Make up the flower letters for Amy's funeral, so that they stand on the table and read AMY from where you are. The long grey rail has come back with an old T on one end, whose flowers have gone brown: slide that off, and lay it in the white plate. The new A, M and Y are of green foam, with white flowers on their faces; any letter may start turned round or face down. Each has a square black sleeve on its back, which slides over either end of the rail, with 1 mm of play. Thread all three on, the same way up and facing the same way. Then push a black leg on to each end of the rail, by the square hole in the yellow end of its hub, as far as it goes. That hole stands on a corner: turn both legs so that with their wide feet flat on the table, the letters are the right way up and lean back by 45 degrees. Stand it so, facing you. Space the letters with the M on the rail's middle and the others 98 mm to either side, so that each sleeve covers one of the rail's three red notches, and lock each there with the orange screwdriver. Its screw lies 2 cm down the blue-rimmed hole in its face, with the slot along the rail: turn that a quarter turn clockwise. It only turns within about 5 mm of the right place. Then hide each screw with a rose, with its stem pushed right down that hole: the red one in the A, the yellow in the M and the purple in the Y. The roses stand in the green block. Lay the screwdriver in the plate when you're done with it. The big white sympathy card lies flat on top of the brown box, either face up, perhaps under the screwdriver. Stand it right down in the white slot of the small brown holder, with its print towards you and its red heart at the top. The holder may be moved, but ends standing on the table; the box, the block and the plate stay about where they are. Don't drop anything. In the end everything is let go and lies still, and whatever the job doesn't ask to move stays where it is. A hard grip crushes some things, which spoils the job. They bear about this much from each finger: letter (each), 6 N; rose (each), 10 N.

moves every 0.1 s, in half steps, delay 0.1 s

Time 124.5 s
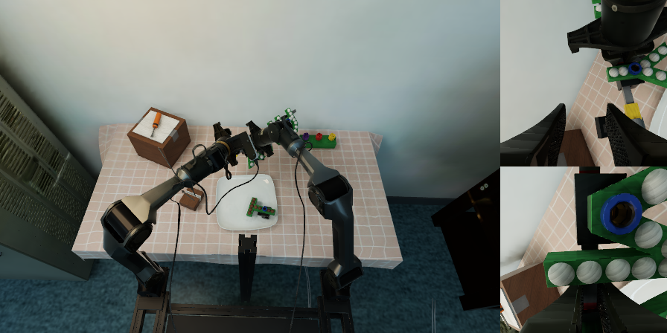C557 R508721411462584538566553447012 L489690404516555582533575443038

R596512439499448469490 L504508516
R595518429497442470490 L498516504
R591518422496438471490 L496516504
R591522422496436474490 L496516504
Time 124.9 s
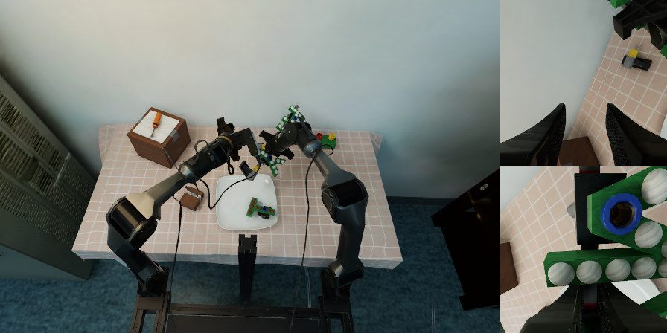C557 R523723401466590527585541468012 L490690404516555582533576443038

R591524422496438474490 L494514503
R596532436496444471490 L496510501
R601538451497450467490 L496506501
R609542463499452463490 L497504500
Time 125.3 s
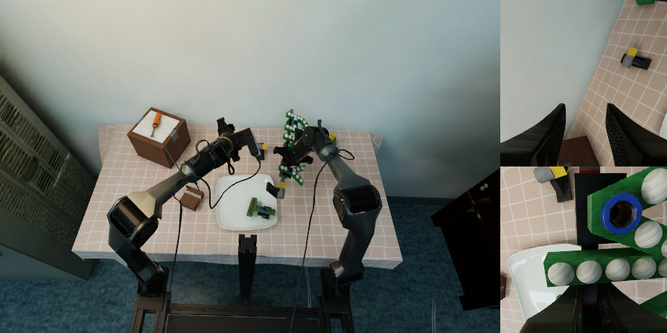C557 R542728389475596514597525502012 L490691405516555582533575443038

R617544471499454460490 L497504500
R621538487502450455490 L496502498
R622532503505444452490 L497502500
R610516532514438450490 L497502500
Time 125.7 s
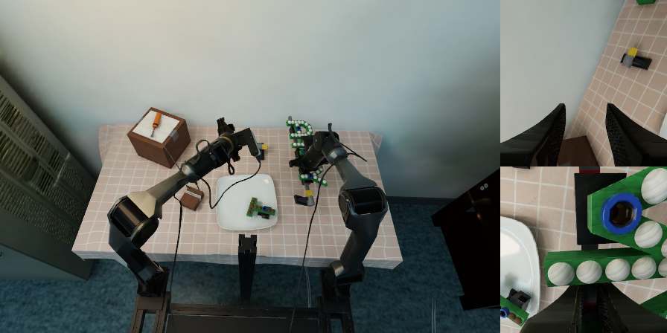C557 R559733387492599511596505528012 L489691405515555582533575443038

R598508557521432449490
R567496588529432452490
R540484609533432456490
R506470619537438463490
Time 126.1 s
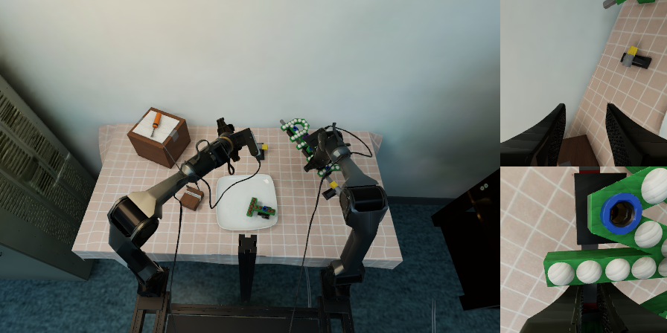C557 R574732402512595528571472565012 L489691405515556582533575443038

R485462620540442469490
R462458616539444475490
R450456611539446478490
R440452606539450478490
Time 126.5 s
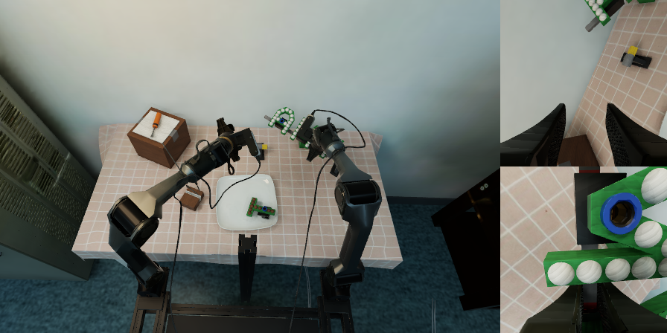C557 R570727419513587548545452576012 L489691405515556582533575443038

R433450602542452478490
R425446596542452478490
R421444591543452479490
R424446577540458482490
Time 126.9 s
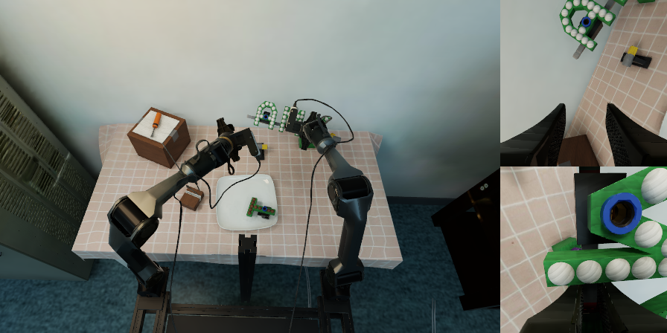C557 R557718437506572569510431572012 L489692405515556582533575443038

R428446566538464485490
R441454551530472489490
R450460540524478494490
R468472527516488499490
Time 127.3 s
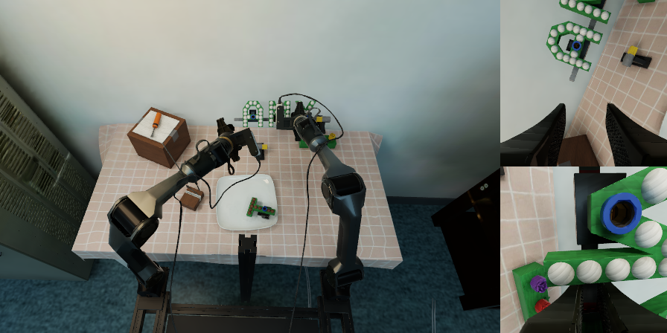C557 R549713444499563578493422563012 L489692405515556582533575443038

R482482516511494503490
R491488511508500506490
R492490510507500507490
R493490507505502509490
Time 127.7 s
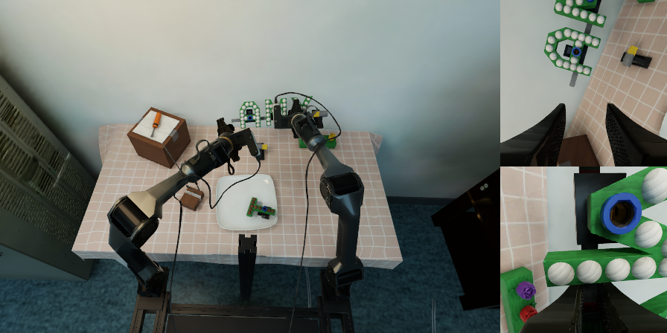C557 R548712446498561579489421560012 L489692405515556582533575443038

R493492507505502509490
R493494507504502507490
R496494504503502506490
R497498503
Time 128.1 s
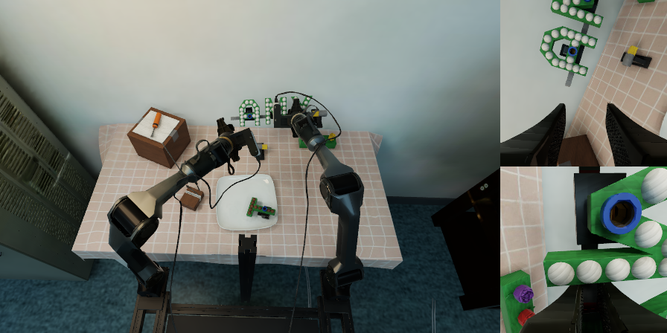C557 R547711446497560580493420559012 L489692405515556582533575443038

R499496501
R499496501
R499496501
hold
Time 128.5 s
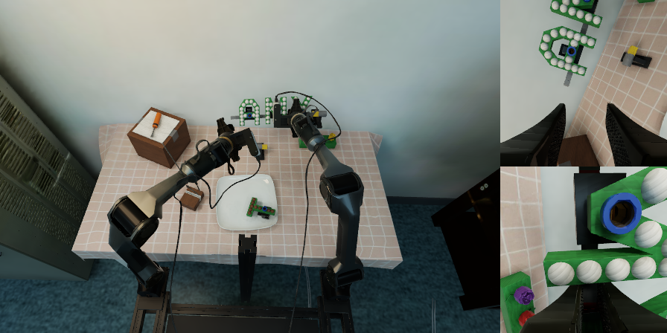C557 R547711447497559581493419559012 L489692405515556582533575443038

hold
hold
hold
L516528494497512508500
L530554486493522520500
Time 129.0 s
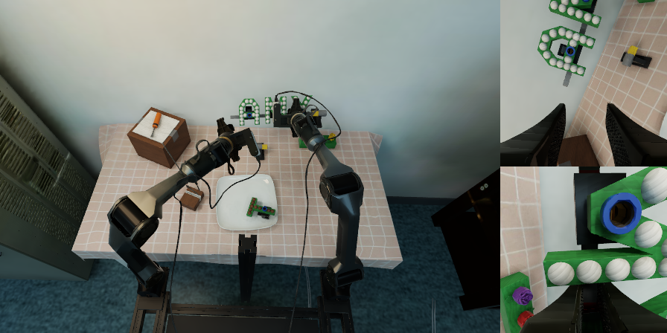C557 R547711447497559581493419559012 L489693405515557581530576442038

L561596493490532528500
L588622501489540532500
L604628537490534522500
L610616570492526512500
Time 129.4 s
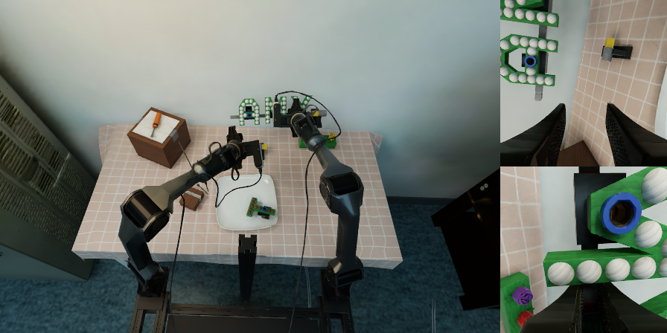C557 R547711447497559581493419559012 L499712407517565574506574433038

L601606587496516501500
L591606588497512500500
L566590572499508499500
L547574555499506499500
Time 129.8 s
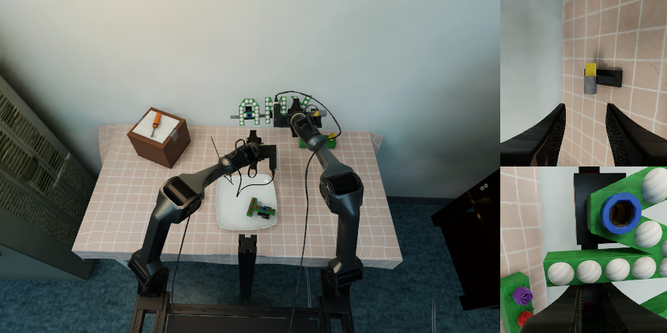C557 R547711447497559581493419559012 L513732421519569570498572430038

L530536530502504496500
L519506515503504494500
L514488506503502494500
L511484506503502494500
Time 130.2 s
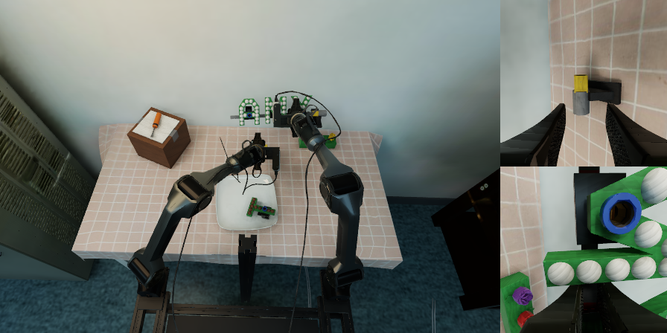C557 R547711447497559581493419559012 L516738424519570569496571430038

L510486505502502493500
L507492502
L507492502
L506492500
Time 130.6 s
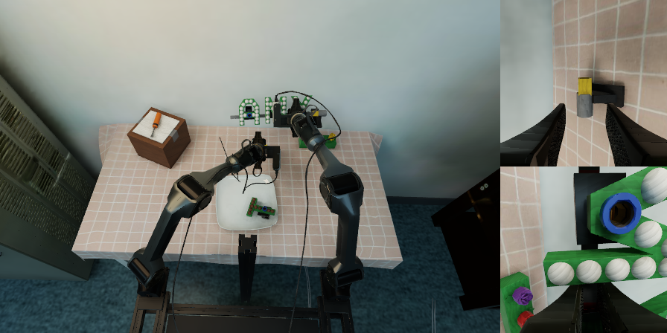C557 R547711447497559581493419559012 L517738424521569569498571430038

L503494500
L503496500
L503496500
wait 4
L506518519503498500500
L515538538504498499500
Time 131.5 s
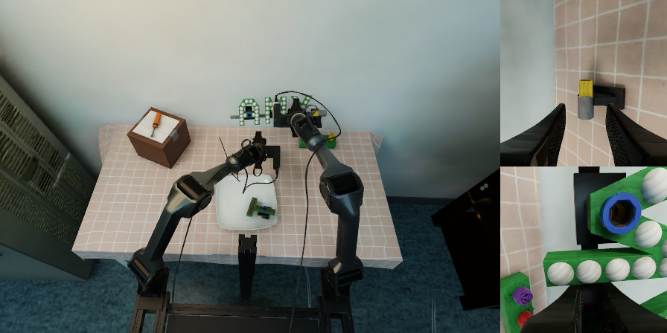C557 R547711447497559581493419559012 L518737425522568570498572430038

L518556549503496497500
L513568553501496499500
L508560547
L505548538
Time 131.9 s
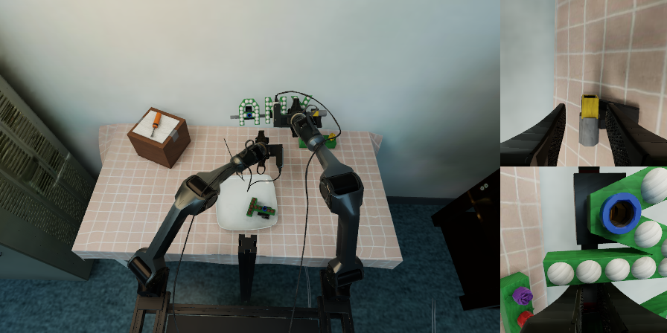C557 R547711447497559581493419559012 L522746434523566572501574432038

L503536527500500503494
L501530518498498504494
L495526510
L491520502496498504500
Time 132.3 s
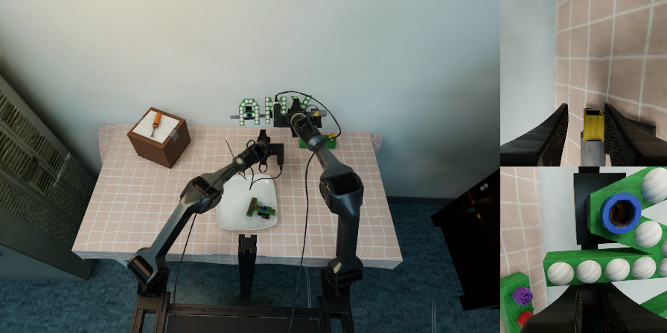C557 R547711447497559581493419559012 L523748438524565573501575433033

L490518498496498504467
L490516498496498504467
L490516498496498504481
L490516498496498504481
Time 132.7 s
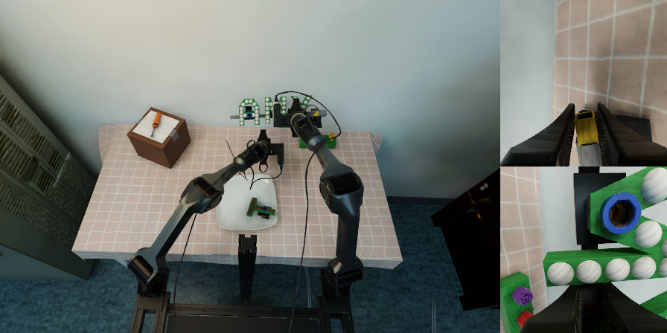C557 R547711447497559581493419559012 L523749438524565572501574433020

L490516498497498503481
L490514498
L490514498
L493514498
L493514498
L493512498
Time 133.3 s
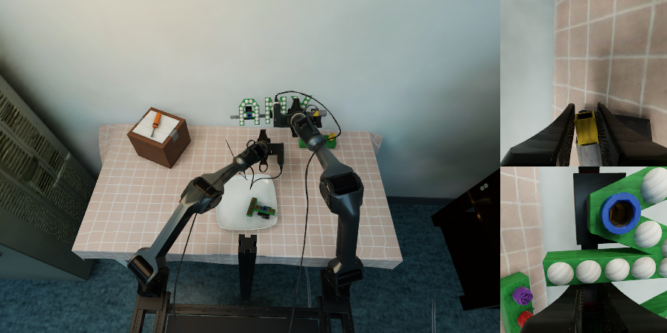C557 R547711447497559581493419559012 L523749438524565572501574433020

L493512498
L493512498
L494510497
L494510497
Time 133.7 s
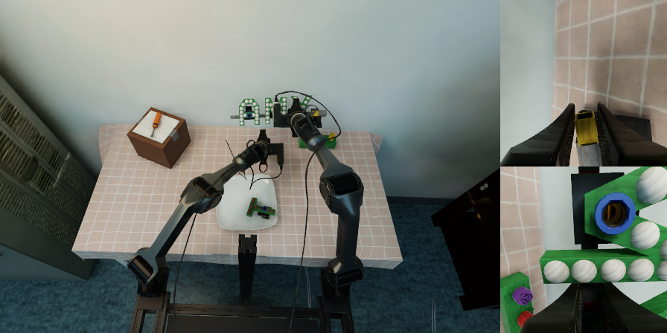C557 R547711447497559581493419559012 L523749438524565572502574433020

L494510497
L496510498
L499508499
L499508499
L499506499
L499506499
L499506499
L497506500
L499506499
L499506499
L499506499
L499504499
L499504499
L499504499
L499504499
hold
L499504499
L499504499
hold
L500504500499500501519
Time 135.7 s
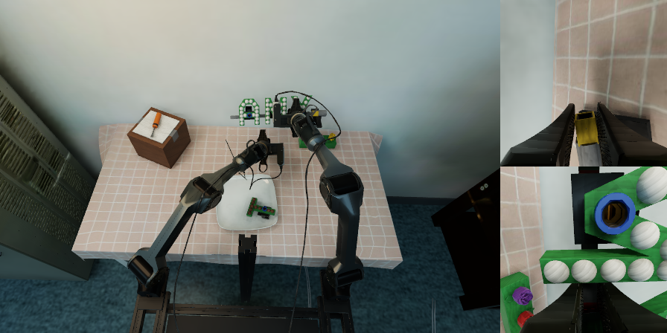C557 R547711447497559581493419559012 L523749438524565572502574433020

L500504500499500501519
L500500500500500500514
L508476506503500494500
L508476506503500494500
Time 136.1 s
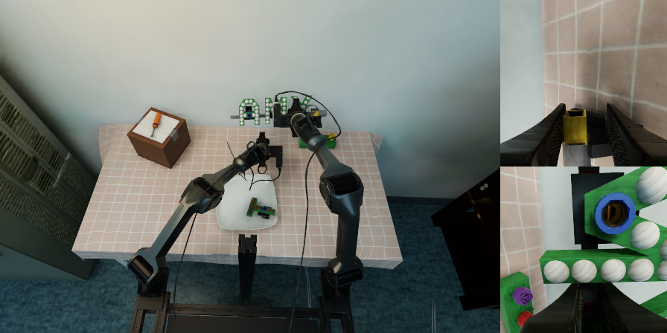C557 R547711447497559581493419559012 L522752437522567571499573431037

L507478505503500494500
L505478506503500494500
L507480505
L507480505
L504482504
L504484504
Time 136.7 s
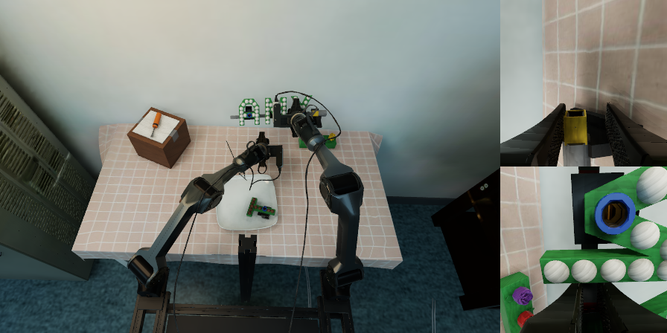C557 R547711447497559581493419559012 L521752437521568571500572431037

L506486503
L510486502
L511486501
L510486499
L508488500
L508490500
L508490500
L506490500
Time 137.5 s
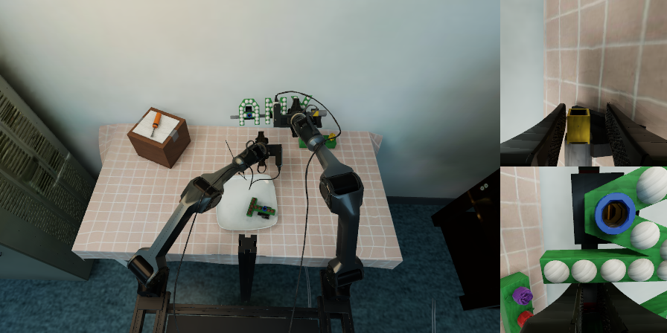C557 R547711447497559581493419559012 L521752437521567571500572431037

L506492500
L503496500
hold
hold
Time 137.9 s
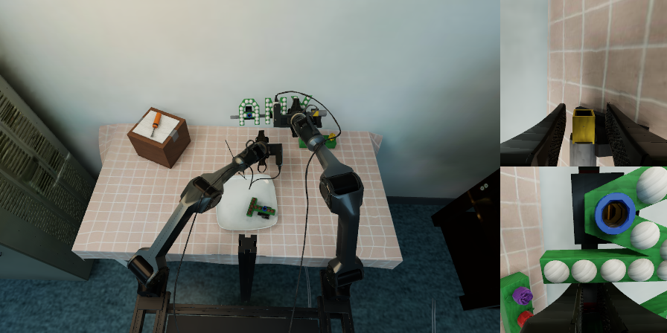C557 R547711447497559581493419559012 L521751438522567571501573432037

hold
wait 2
L497502503500500500495
L493502507500500500495
L493502507
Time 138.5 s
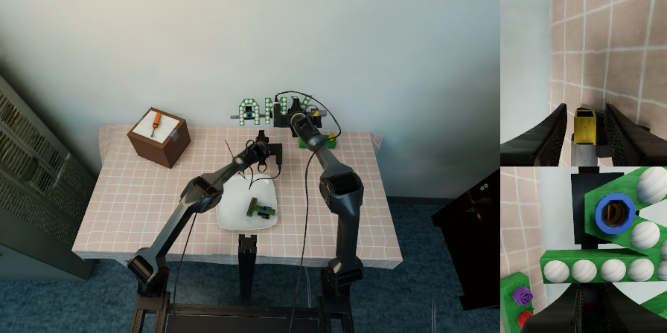C557 R547711447497559581493419559012 L521750438523566572500573432033

L496502504
L496502504
L496502504
L494502505
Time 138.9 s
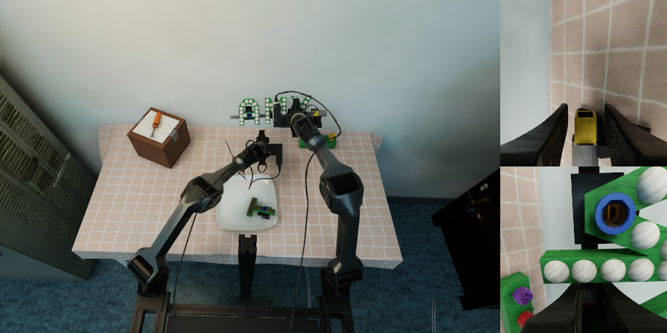C557 R547711447497559581493419559012 L522750438523566571500573432033

L496502504
L494502505
L496500504
L497500503
hold
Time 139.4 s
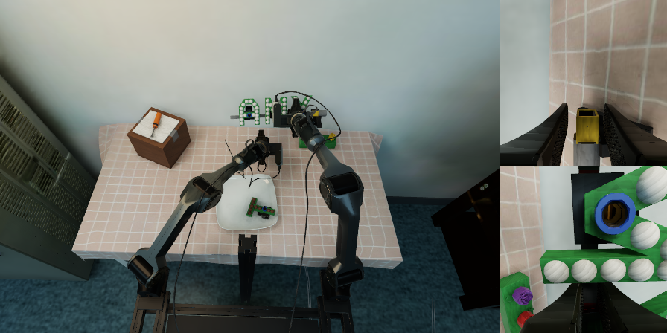C557 R547711447497559581493419559012 L521750438523566572500573432033

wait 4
L499504499
hold
hold
hold
L497504500499500501495
L494506500499500501495
L496506501
L496506501
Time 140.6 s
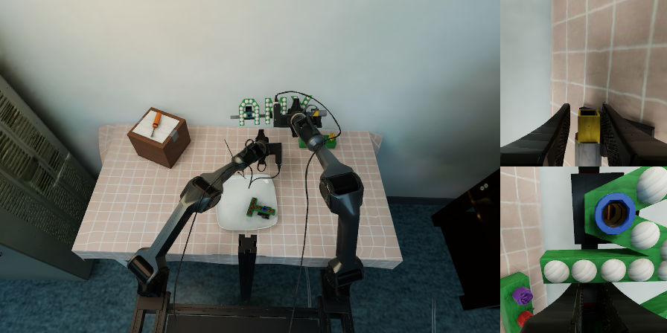C557 R547711447497559581493419559012 L521750439523566572500573432029

L496506501499500501471
L497504500500500500471
L497504500500498500482
L497502500500498500482
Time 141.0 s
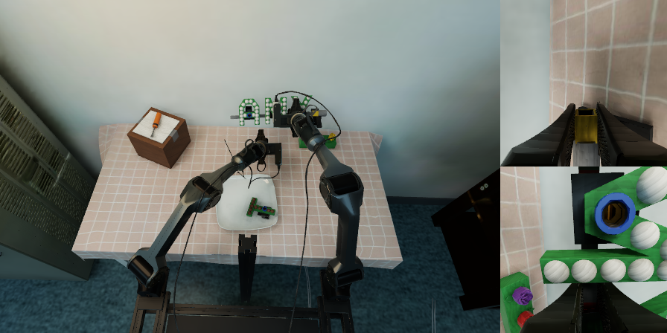C557 R547711447497559581493419559012 L521750439523566571500573432019

L499502499500498500482
hold
hold
L499504499
